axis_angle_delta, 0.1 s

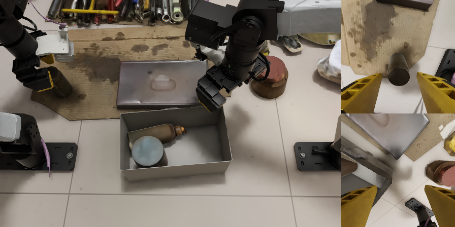R 108 -98 133, 7 5 -100, 67 -74 1, 94. L 186 330 97, 2 -17 -99, -98 -19 1, 69. Camera -258 -6 707, 47 5 -88, 2 -100 -5

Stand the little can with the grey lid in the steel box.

right position: 2.0 -3.0 0.4; rotation: 0.15 0.01 0.99 13.0; gripper: 9.4
left position: 0.0 0.0 0.0; rotation: 0.29 -0.96 -0.02 0.1; gripper: 2.8
